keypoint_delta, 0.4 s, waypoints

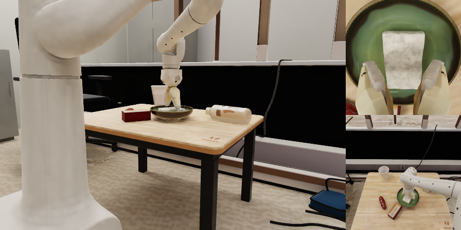R -6 162 1122, 0 100 0, 48 0 -88, 88. Camera 225, 0 18 98, 100 0 0

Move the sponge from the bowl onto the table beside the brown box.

R499524500524500460479499539
